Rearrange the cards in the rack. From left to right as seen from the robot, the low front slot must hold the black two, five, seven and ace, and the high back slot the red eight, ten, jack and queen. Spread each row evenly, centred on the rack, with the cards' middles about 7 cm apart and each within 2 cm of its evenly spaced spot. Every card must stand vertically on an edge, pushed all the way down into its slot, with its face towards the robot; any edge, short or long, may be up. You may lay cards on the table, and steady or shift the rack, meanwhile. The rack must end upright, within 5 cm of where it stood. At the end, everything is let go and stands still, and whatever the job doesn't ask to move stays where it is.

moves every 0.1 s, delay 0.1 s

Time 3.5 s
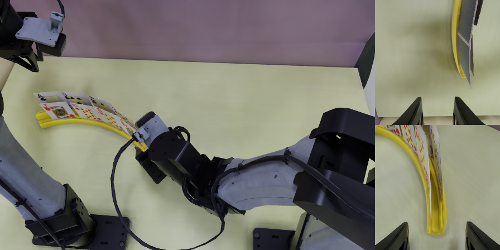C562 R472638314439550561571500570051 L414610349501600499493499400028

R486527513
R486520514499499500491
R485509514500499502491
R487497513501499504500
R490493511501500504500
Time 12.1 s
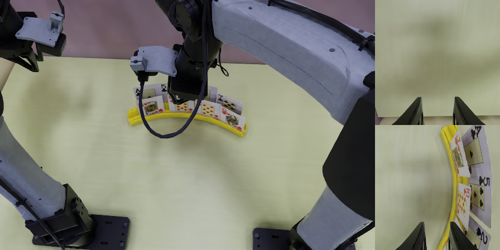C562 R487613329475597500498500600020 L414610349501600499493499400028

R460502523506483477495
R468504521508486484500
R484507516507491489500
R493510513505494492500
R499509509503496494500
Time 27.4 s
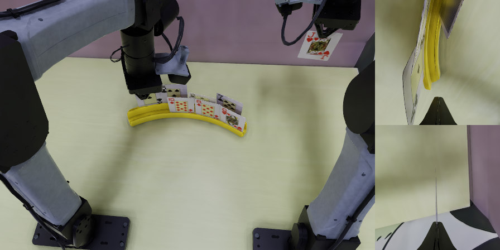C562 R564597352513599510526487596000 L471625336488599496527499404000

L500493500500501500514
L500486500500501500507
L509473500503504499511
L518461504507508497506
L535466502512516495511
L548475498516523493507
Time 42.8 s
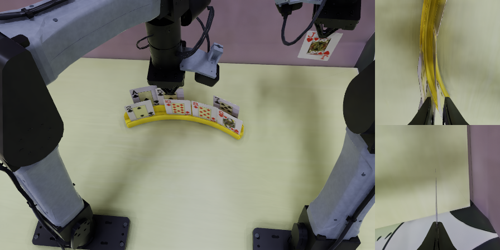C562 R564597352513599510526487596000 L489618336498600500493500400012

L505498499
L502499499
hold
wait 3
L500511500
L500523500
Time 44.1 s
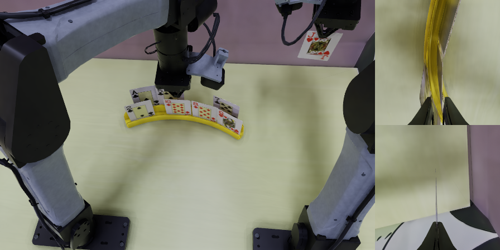C562 R564597352513599510526487596000 L491624337499600500492500400012

L496516501499500500513
L494520498499500501506
L493523496
L492521495
L493518495
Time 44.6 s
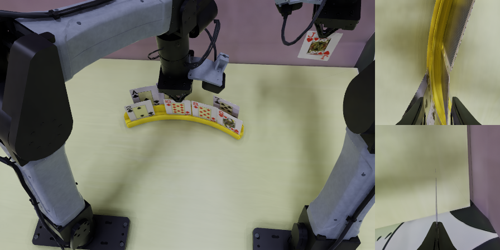C562 R564597352513599510526487596000 L492628338500600501492501400024

L493513496
L493510496
L494508497
L494508497
L494508497
L494508498
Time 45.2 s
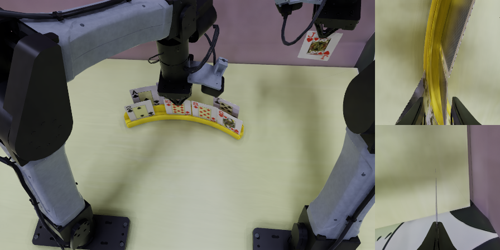C562 R564597352513599510526487596000 L491630337500600500492500400024

L495505498
L496503500
L497502500
L497500501
L498499501
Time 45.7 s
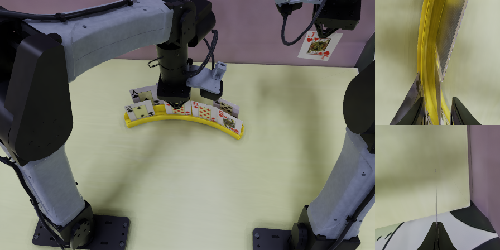C562 R564597352513599510526487596000 L491632336499600499491499400024

L498499502
L498499502
L499499501
hold
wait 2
L500499502500500500481
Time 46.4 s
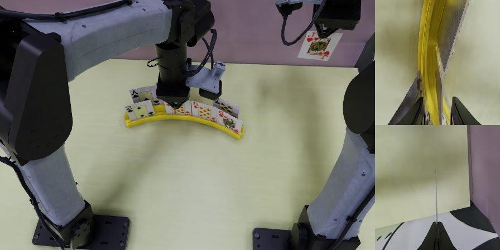C562 R564597352513599510526487596000 L490632337499600499492499400024

L500499502500500500481
L500499503500500500487
L500499502
L501499502
L501499502
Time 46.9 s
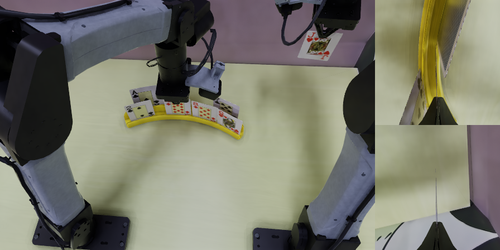C562 R564597352513599510526487596000 L490632337499600499492499400001

L501499502
L501491502
L501483502
L502462503
L503445504
L504433507504499498500
L505430507504499497500
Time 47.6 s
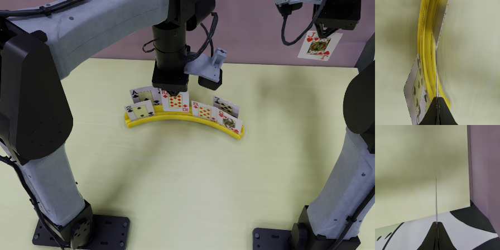C562 R564597352513599510526487596000 L490616336497600497492497400001

L499446505505499496500
L495462504507500496500
R492500498 L475480503504499499500
R485500497 L460484503504499500500
R465501492 L441485504504499502500
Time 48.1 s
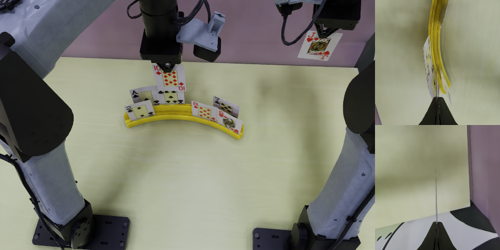C562 R564597352513599510527487596000 L484602339500600501495501400001

R445501487 L431490502502500504500
R431498482502500501500 L426493502501501505500
R428492480505502502500 L425495501501503505500
R429489478506504504500 L426495500500504505500
R430490478506505504500 L427495501500504506500
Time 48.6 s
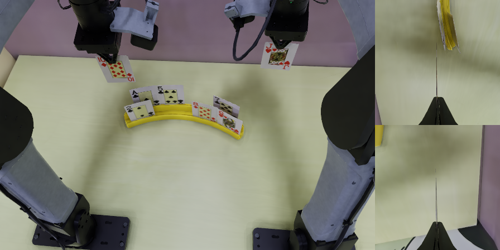C562 R537599347512599509522488597000 L454600342496600502501502400001

R431492478505506506500 L427496501500505506500
R431493478504506507500 L427496500499505506500
R437493480504506507500 L430496501499505505500
R439492483504505509500 L433496503499505505500
R454501489501505506500 L450497505499505504500
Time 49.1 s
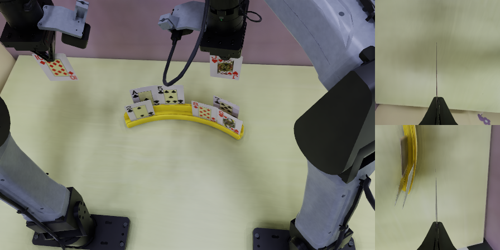C562 R511597339507599515524484596000 L423599344491600501504501400001

R468510493497504503500 L465498504499505503500
R480531498491504498500 L484497503500505502500
R485546500487502495500 L493496502500504501500
R487548499488501495500 L498497501500503501500
R489544496490500496500 L499498501
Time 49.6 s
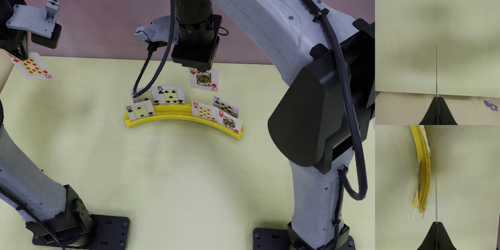C562 R504609339511599504528493596000 L414599345489599500500500400001

R490530495494500498500 L499498500
R491519496496499499500 L499498500
R491513496 L499498500
R492511497
R493510496
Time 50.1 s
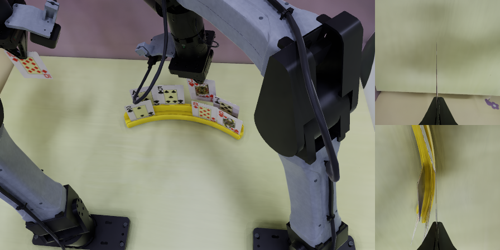C562 R503615339514599501528496596000 L414598345488599500499500400001

R493509495
R493509495
R493508495
R493508495
R495507496
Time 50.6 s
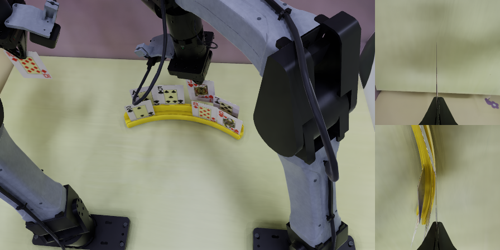C562 R502616339514599500527496596000 L414598345488599500499500400001

R497504498
R499502499
hold
hold
hold
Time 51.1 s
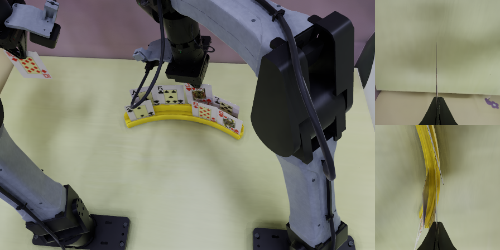C562 R501618338514599498527498596000 L414598345488599500499500400001

hold
R499501501
R499503501
R499505501499500500500
R500507500498500499500
R500508500
R501508500498500498500
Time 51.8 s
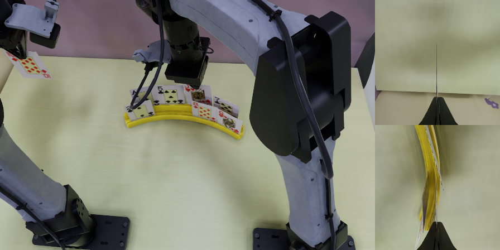C562 R501619338514599498527498596000 L414598345488599500499500400001

R501508500
R501507500498500498500
R501505500
R501503500
hold
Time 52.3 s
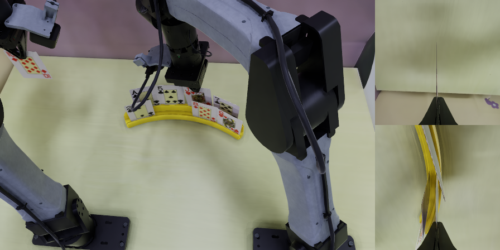C562 R501622338515599496527500596000 L414598345488599500499500400001

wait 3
R502501501500500503500
R503502501501500507500
R505501500502500509500
R505496499503500511500
R506494500502500509514
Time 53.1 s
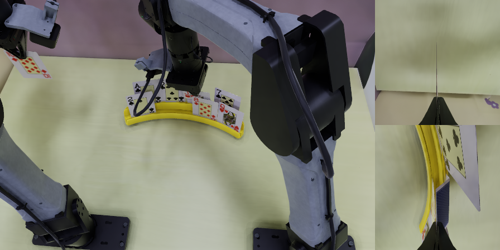C562 R500625338510599497527500596000 L414598345488599500499500400001

R506492501502500507512
R499484502502497506511
R494472504503495506500
R475465509504487507511
R456464513505481507510
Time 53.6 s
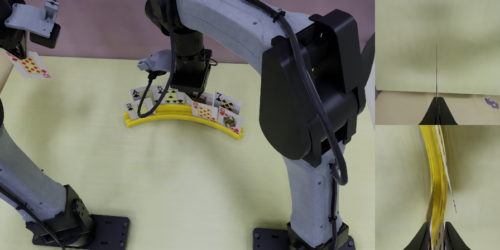C562 R499622338505600497524502597020 L414598345488599500499500400001

R454478512503480506508
R462492506501482503500
R481495505500489502500
R492493505501493502500
R497491504502496502500
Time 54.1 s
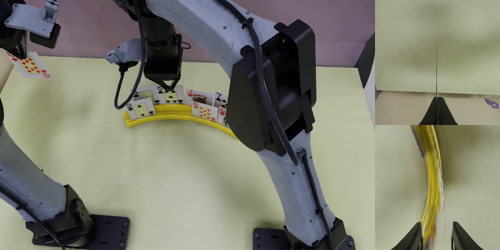C562 R486618341502600499505501600027 L414598345488599500499500400001

R499492502502497502500
R499492502
R499492502
R499492502
R500494501
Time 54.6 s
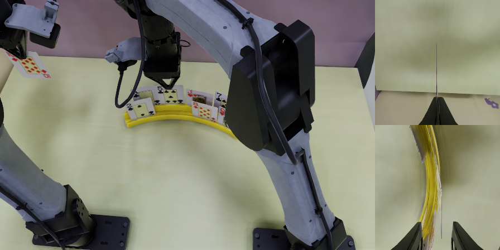C562 R486617341501600500503500600027 L414598345488599500499500400001

R500496500
R500496500
R500497500
R500497500
R500497500
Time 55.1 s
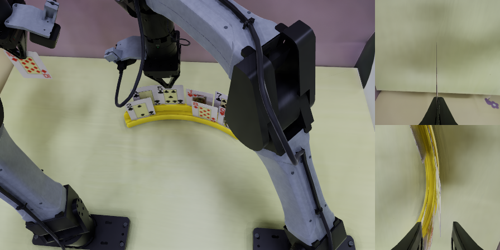C562 R485617341501600500502500600027 L414598345488599500499500400001

R501498500
R500498500
R501498500
R501498500
R501498500
R501498500
R501498500
R501498500
R501506500
R501514500
R501522499
R502526498
R502522498
R502515498
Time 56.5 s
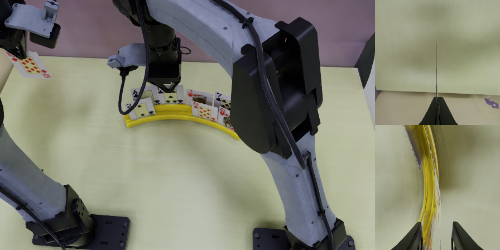C562 R486623341500600501502499600027 L414598345488599500499500400001

R501508499
R501504499
R501503499
R501503500
R500503500
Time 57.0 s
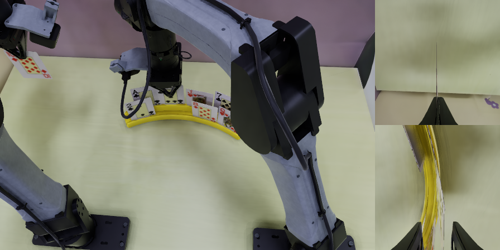C562 R486624341500600501502499600027 L414598345488599500499500400001

R500504500
R500504500
R501503499
R501502499
hold
hold
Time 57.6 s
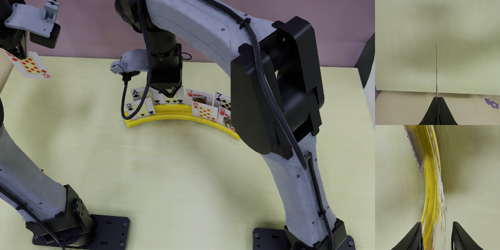C562 R486625341501600500502500600027 L414598345488599500499500400001

hold
R500500501500501500478
R500500501500501500478
R500500501500501500486
hold
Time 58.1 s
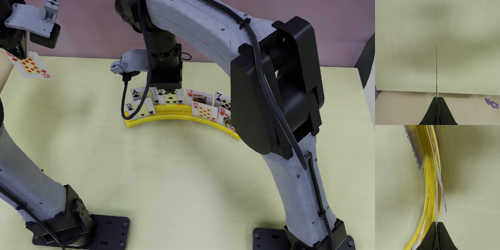C562 R486625341501600500502500600001 L414598345488599500499500400001

hold
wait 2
R499491500
R499483500
R499459500503500503500
R500443499506500505500
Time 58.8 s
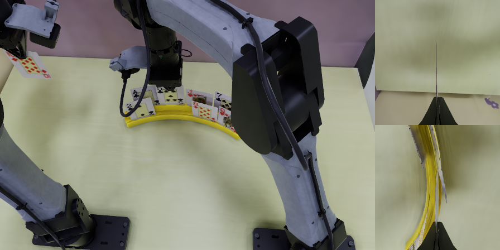C562 R486619340501600500503500600001 L414598345488599500499500400001

R501439498509500507500
R503439496512500510500
R500464485507500504500
R497490475501499497500
R491531478495499487500
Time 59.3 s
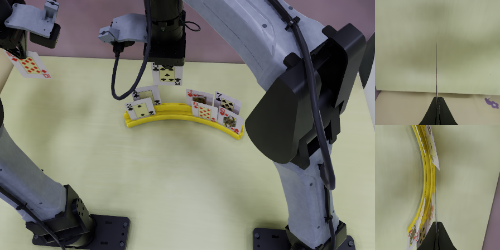C562 R486600337492599511504489599001 L414598345488599500499500400001

R489561485491499479500
R494567502492500480500
R499568513493501483500
R503547513496500489500
R502530510499500493500
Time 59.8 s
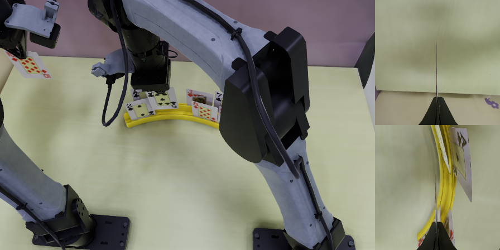C562 R481619335508600501501499600001 L414598345488599500499500400001

R503521506499500494500
R504520504499500494500
R504520503499500495500
R504518503499500495500
R505516501498500495500
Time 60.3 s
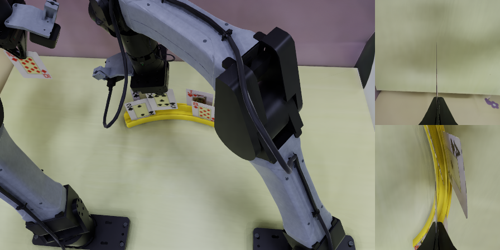C562 R481621336508600502501498600001 L414598345488599500499500400001

R505514502499500495500
R505513502499500495500
R504513501498500495500
R503511501498500496500
R502506501
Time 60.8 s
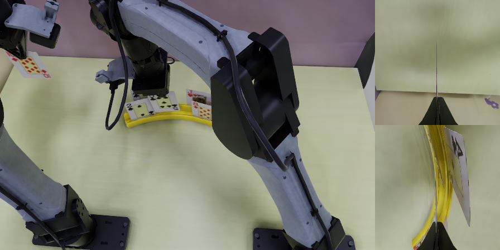C562 R482625336512599501501499600001 L414598345488599500499500400001

hold
R500496501
R500496501
R500496501
R499497501
R499497501
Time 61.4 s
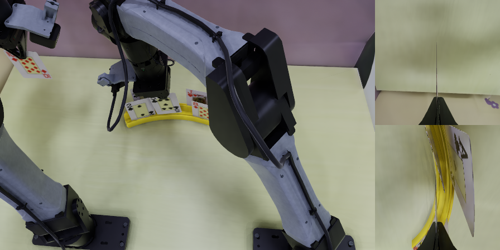C562 R482625336513599501501499600001 L414598345488599500499500400001

R499497501
R499498501
hold
hold
hold
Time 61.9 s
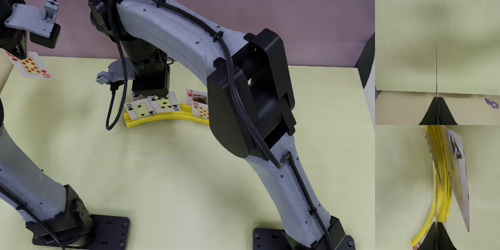C562 R482625337512599501501499600001 L414598345488599500499500400001

hold
R500503500
R499505501
R500508500
R500510500499500499500
R501512499
R501514499497500497500
R502515498497500497500
R501514499497500498500
R501508499
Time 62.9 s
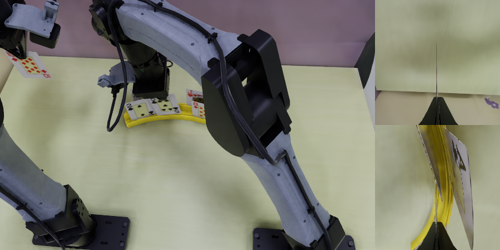C562 R481628337514599500501500600001 L414598345488599500499500400001

R501507499
R501507499
R502507499
R502507499
R502507499
R502507499
R502506498
R502505498
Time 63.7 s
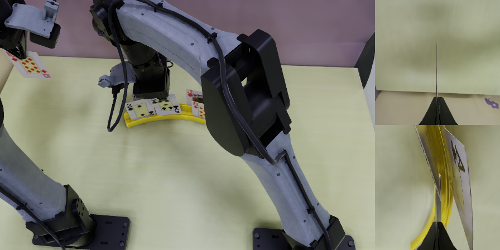C562 R482628337514599499501501600001 L414598345488599500499500400001

R501504498
hold
R498495501
R498495501
R498495501
R498495501
R498495501
R498495501
R498495501
R498495501
R499496502501500504500
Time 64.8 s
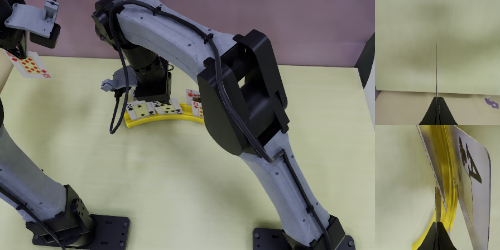C562 R483631336516599497501503600001 L414598345488599500499500400001

R501497504501500508500
R503498502501500510500
R506498497499499510500
R504498493498498507514
R503498493497498505512
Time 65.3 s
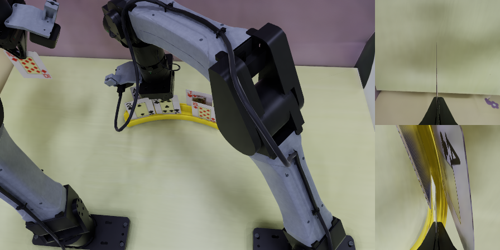C562 R483631339506600500502500600004 L414598345488599500499500400001

R503492494498498504508
R503483494499499504500
R498468495501496504500
R492455496501494505500
R475456503504488507512
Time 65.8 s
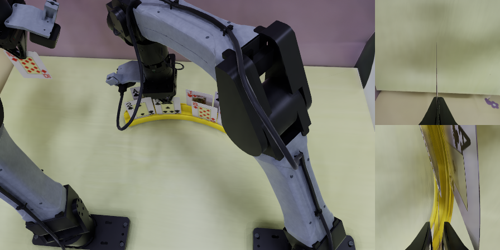C562 R484626337505600498501502600013 L414598345488599500499500400001

R460467508506483508512
R462491505503483505509
R468510499500484502500
R481513495498489500500
R490508495498493499500
